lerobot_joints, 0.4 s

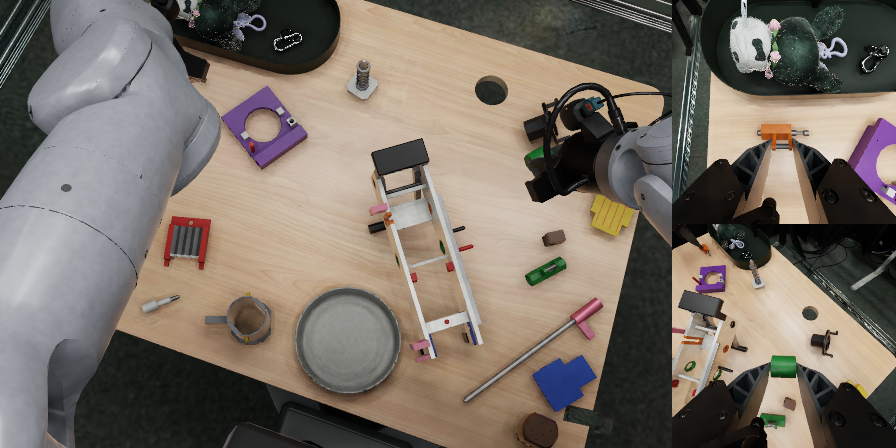R joints -28 -42 -1 -87 64 39 8, 475 -110 156, 31 37 -87, 77 -64 0, 27. L joints 22 -83 139 -39 155 18 -36, 490 407 27, 27 0 -96, -1 -100 -1, 23. Camera 93 23 937, 27 9 -96, 33 -95 0
{"right_j1.pos": -28.1, "right_j2.pos": -42.3, "right_j3.pos": -0.8, "right_j4.pos": -87.4, "right_j5.pos": 64.4, "right_j6.pos": 38.6, "right_j7.pos": 7.5, "right_grip.pos": 35, "left_j1.pos": 22.4, "left_j2.pos": -83.4, "left_j3.pos": 138.9, "left_j4.pos": -39.2, "left_j5.pos": 155.3, "left_j6.pos": 17.6, "left_j7.pos": -36.4, "left_grip.pos": 29}

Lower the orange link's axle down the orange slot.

{"right_j1.pos": -31.6, "right_j2.pos": -42.5, "right_j3.pos": 6.4, "right_j4.pos": -97.8, "right_j5.pos": 73.7, "right_j6.pos": 46.0, "right_j7.pos": -7.9, "right_grip.pos": 0, "left_j1.pos": 22.4, "left_j2.pos": -83.5, "left_j3.pos": 138.9, "left_j4.pos": -39.0, "left_j5.pos": 155.3, "left_j6.pos": 18.0, "left_j7.pos": -36.4, "left_grip.pos": 0}
